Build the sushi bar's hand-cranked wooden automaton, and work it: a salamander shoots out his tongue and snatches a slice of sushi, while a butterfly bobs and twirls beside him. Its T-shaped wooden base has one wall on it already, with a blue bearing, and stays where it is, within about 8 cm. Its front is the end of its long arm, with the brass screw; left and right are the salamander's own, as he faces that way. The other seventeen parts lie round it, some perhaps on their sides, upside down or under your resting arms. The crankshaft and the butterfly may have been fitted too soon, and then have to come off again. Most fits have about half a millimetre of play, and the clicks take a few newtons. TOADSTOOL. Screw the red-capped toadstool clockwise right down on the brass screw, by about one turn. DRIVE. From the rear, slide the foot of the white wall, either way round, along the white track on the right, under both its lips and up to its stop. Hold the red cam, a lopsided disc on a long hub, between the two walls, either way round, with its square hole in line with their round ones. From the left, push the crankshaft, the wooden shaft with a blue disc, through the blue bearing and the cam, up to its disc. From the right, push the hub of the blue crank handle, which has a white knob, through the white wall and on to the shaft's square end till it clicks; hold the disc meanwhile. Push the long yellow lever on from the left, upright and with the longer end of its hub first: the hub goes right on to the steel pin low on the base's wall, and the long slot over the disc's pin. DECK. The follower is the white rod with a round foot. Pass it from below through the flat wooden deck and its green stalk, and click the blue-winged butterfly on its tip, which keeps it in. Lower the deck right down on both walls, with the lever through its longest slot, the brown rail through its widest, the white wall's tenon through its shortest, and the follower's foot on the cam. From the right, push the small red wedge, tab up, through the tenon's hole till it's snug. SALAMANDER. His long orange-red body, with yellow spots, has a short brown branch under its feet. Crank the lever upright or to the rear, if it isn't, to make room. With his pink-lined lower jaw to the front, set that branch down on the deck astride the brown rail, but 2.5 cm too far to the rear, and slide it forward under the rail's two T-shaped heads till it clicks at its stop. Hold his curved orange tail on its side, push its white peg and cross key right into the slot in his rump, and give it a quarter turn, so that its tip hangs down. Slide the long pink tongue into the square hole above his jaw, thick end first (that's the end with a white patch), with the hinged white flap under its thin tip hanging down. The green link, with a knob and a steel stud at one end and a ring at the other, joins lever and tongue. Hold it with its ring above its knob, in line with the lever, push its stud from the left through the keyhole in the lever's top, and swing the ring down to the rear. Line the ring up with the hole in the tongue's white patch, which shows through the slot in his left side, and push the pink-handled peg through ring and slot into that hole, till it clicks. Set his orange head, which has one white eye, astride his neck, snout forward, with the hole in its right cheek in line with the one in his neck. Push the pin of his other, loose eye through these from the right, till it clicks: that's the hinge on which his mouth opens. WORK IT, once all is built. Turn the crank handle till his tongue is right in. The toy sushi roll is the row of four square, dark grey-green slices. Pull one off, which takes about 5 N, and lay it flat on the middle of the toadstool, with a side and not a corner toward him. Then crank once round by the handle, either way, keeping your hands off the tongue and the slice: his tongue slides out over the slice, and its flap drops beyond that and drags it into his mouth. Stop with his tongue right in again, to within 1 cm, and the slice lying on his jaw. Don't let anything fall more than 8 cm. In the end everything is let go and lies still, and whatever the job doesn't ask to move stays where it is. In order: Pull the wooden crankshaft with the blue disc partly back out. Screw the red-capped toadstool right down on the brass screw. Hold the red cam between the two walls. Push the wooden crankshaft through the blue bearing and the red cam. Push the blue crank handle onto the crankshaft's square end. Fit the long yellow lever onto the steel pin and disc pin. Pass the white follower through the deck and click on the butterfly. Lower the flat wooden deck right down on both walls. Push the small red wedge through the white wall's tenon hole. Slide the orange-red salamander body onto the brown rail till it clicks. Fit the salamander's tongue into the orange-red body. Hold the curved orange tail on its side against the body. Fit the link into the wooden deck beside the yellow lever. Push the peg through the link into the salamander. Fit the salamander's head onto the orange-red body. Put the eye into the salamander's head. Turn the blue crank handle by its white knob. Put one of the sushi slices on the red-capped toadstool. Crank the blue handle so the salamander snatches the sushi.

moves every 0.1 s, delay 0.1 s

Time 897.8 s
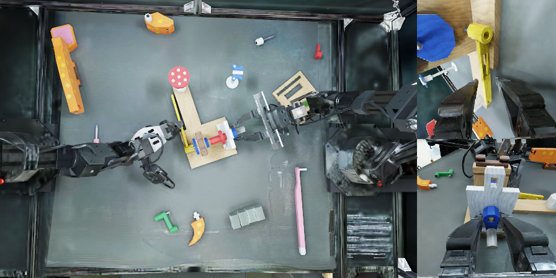C585 R529692262410528465462494592023 L493705270568564535439576479027

L500500502
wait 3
L500499501
L501498502500499499500
L502498502
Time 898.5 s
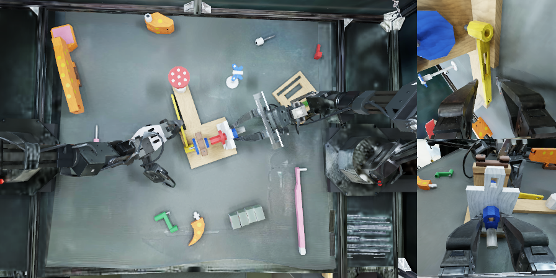C585 R529692262410528465462494592023 L493705270568564536439576478027

L503498502
L503499502
L503500502
L503501501
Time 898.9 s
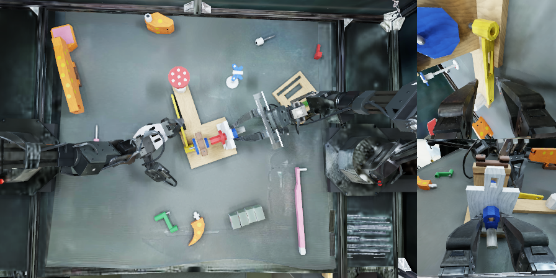C585 R529692262410528465462494592023 L495704271568563536440577478027

L503501501
L503501501
L504501501
L503500501
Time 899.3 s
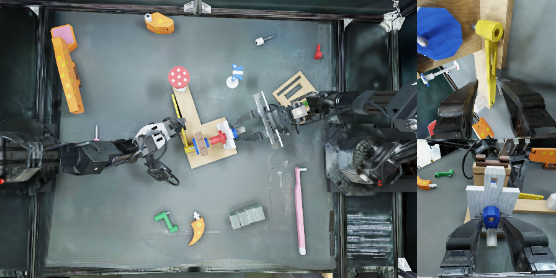C585 R529692262410528465462494592023 L496704271568564536440577477028

L503497502
L504494501502500500500
L503493501503500500500
L503492500503500500500
